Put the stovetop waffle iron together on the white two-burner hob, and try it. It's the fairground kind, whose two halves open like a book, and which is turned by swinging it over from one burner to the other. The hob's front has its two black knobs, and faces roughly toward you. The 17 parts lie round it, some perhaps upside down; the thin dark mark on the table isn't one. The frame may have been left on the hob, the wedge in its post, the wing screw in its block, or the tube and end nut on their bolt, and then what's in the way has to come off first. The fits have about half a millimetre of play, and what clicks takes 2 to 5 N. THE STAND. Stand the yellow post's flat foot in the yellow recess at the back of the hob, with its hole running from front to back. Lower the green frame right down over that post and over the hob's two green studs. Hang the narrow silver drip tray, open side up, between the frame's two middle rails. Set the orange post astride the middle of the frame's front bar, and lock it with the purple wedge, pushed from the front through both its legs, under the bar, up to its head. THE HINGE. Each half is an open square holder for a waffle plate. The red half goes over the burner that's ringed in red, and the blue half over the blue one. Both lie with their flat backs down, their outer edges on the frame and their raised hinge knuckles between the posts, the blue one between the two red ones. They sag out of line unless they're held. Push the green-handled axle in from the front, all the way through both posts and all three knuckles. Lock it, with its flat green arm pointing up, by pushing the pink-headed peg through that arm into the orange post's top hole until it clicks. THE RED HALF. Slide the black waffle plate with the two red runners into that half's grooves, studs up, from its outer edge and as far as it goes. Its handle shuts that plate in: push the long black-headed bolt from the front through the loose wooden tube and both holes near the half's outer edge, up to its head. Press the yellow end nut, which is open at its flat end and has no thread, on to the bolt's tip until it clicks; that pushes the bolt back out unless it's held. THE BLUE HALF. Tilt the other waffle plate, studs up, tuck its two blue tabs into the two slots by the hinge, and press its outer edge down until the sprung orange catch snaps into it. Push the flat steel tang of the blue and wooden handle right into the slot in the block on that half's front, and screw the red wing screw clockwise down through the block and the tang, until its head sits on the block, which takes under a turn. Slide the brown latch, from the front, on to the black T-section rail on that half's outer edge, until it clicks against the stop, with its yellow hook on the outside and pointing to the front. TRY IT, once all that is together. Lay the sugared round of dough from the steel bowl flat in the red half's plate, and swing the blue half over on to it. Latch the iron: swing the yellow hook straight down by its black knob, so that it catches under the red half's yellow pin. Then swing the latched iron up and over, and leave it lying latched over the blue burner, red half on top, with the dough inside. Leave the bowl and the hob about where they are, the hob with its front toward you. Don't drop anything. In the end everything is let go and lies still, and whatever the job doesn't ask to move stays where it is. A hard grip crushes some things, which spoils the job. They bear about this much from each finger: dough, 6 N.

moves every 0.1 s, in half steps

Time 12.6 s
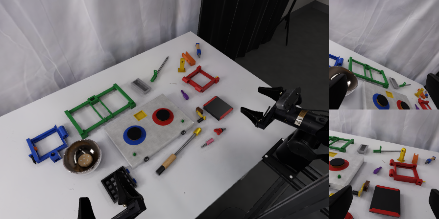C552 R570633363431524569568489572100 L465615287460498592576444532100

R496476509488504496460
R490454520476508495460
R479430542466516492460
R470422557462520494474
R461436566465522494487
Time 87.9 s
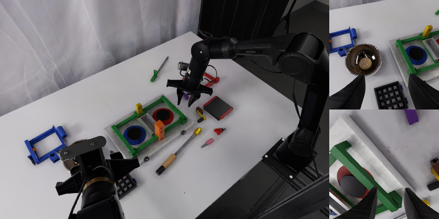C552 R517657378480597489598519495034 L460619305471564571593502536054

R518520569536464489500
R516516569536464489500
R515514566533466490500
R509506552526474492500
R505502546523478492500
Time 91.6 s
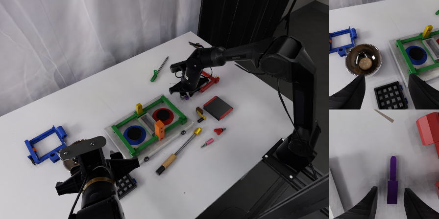C552 R521671399492598517592501538034 L460619305471564571593502536054

R505516496
R506510495
R506508495
R506508495
R505506496
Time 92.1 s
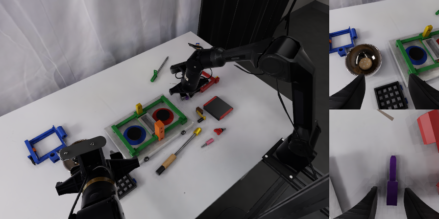C552 R522672399493598517592500538034 L460619305471564571593502536054

R504506498
R504504498
hold
hold
hold
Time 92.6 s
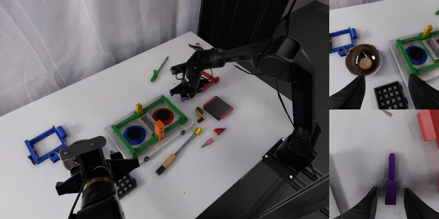C552 R522672399493598516592500538034 L460619305471564571593502536054

hold
R499498502500500500466
R499498502500500500466
R497498500500500500481
R498498499500500500488
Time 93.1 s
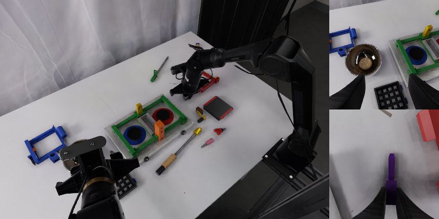C552 R522672399493598516592500538013 L460619305471564571593502536054

R498498499500500500488
R498498499500500500488
R498482499
R498466499
R501454498
R501446498
R500456497
R500470497
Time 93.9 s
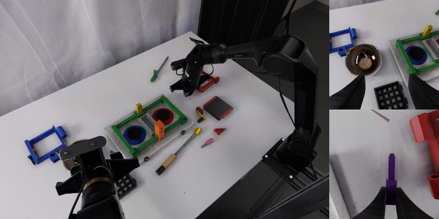C552 R523667399494598516593499538013 L460619305471564571593502536054

R500482497
R497486498
R497486498
R498486499
R498488499
R498492499
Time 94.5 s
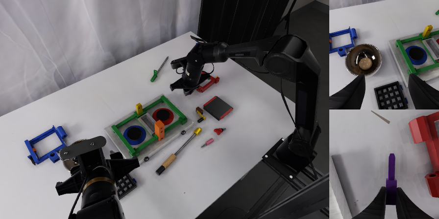C552 R523665399494598517592499538013 L460619305471564571593502536054

hold
hold
hold
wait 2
R491492476
R483484452500498500490
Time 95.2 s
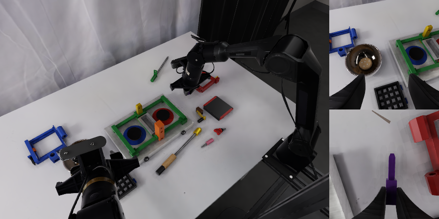C552 R522664398493598517593500538013 L460619305471564571593502536054

R480476430502496501490
R479476414
R485478414503496500490
R491480416503496500490
R495482416503494500490
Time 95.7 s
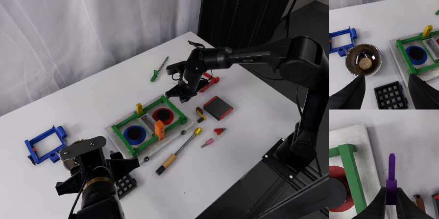C552 R517657382490598518591502541013 L460619305471564571593502536054

R497482418504494498490
R499486414506492499490
R503488412507490500490
R505492414507490500490
R504498415512484501490
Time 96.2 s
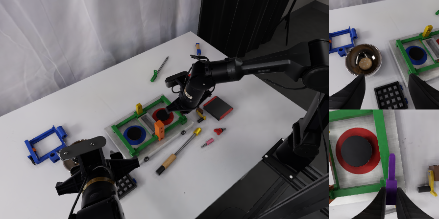C552 R516653364488597520588501547013 L460619305471564571593502536054

R501504416513478502490
R502508421513476502490
R496518422512476504490
R492524421511478506490
R489528422509478504490
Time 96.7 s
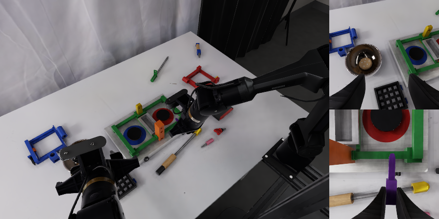C552 R516655347483595525580499561013 L460619305471564571593502536054

R476534425506486505490
R469540434503494502490
R468544446
R475536464
R476532472502500501490
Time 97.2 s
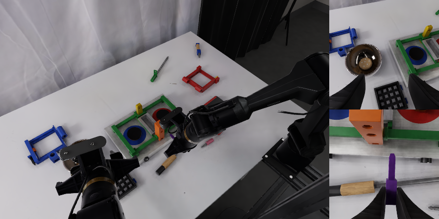C552 R512660335480595525577499563013 L460619305471564571593502536054

R478530476499502502490
R478530479
R482528481
R486522485
R488518496
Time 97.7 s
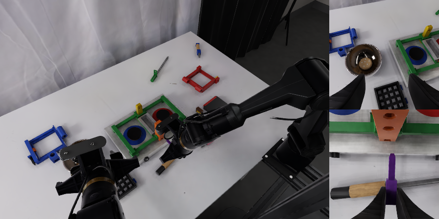C552 R509664332480595525579501562013 L460619305471564571593502536054

R486516505
R486516509
R486516512
R488516513
R490514510
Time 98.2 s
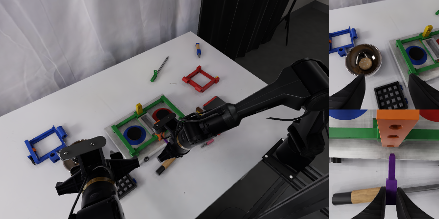C552 R507664333480595525579501562013 L460619305471564571593502536054

R494514505
R496512502
R497512500
R497512500
R499514502
R499510502
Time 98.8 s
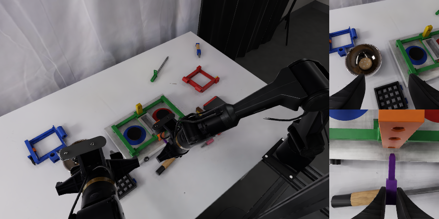C552 R506665333480595524578501562013 L460619305471564571593502536054

R499506502
R500504503
hold
hold
hold
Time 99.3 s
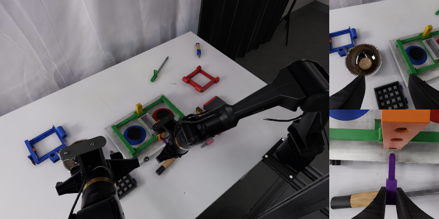C552 R506666333480595525578500563013 L460619305471564571593502536054

hold
hold
R503504502502498497490
R502504501
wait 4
R499498502
R495498504
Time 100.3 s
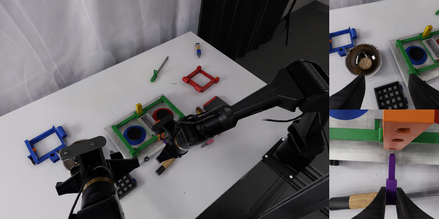C552 R506666334480595525577499564013 L460619305471564571593502536054

R492498507
R493498510
R493500512
R496500512
R496502512
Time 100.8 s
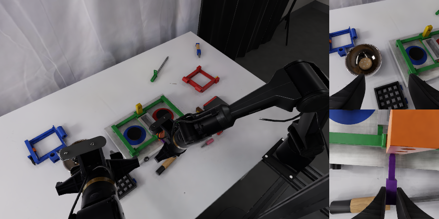C552 R504666335480595526576499565013 L460619305471564571593502536054

R492500514
R490498517
R490498520
R490498517
R495498506
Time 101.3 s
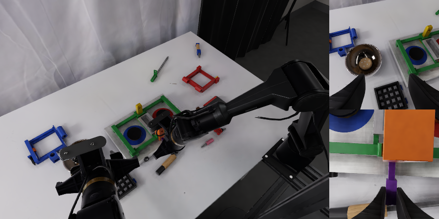C552 R503666337481595526577498564013 L460619305471564571593502536054

hold
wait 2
R496500505498502499490
R493498510
R492498511
R492498511500500497490
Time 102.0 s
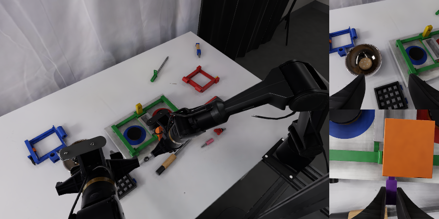C552 R502666339481595526577498564013 L460619305471564571593502536054

R492498511
R492496511
R492496511498500496490
R492496511
R492496511
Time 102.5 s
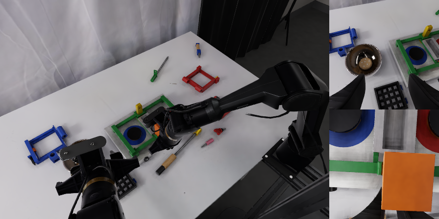C552 R500666341483595525576497564013 L460619305471564571593502536054

R490496513
R493496512
R494496511
R494496511
R494496511
R494496511
R494496511
R494496511
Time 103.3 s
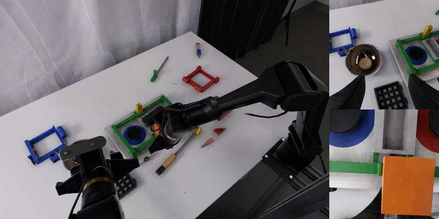C552 R500666341485596524577496564013 L460619305471564571593502536054

R494496511
R496498509
R496498509
R496498509
R494498508
R494498508
R496498509
R496498509
R494498508
R494498508
R496498509
R498496503
R498496499
R498496499500498503514
R498496499500498503509
R498496499500498503506
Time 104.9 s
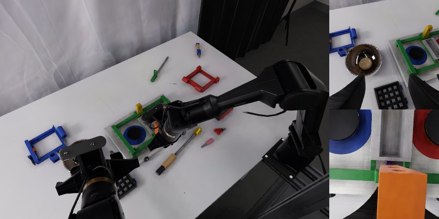C552 R499666343484595525577497564023 L460619305471564571593502536054

R504500485
R506500479
R504500481
R506500485
R510480483
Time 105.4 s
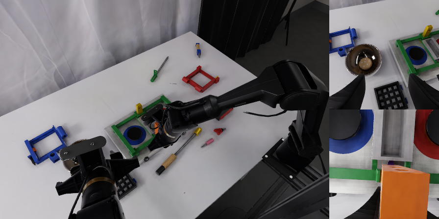C552 R499665343483595525576497564022 L460619305471564571593502536054

R515460484
R530444497502504501505
R546436512505504504505
R560442527507504508500
R570450537510504510500
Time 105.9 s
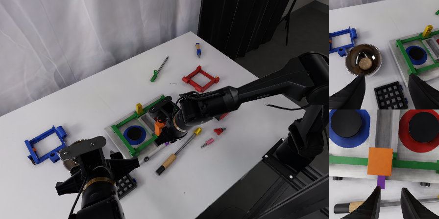C552 R505654343478594527576500565026 L460619305471564571593502536054

R572456544510504513500
R550470537509504512500
R523478552512498514500
R506482572515492516500
R501482588519488522500
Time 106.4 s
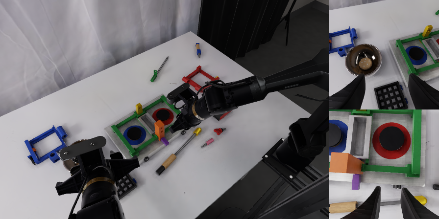C552 R513648353468589534576502565026 L460619305471564571593502536054

R489488592521484518500
R476494589521482516500
R467498588520480513500
R474502565515486506500
R476512565515486504500
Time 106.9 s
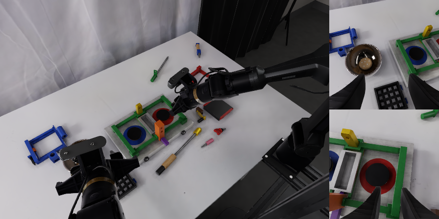C552 R509645368455580540569503573026 L460619305471564571593502536054

R474516571516484502500
R468514583518482506500
R474510565515484504500
R474508568515484504500
R476510575516482505500
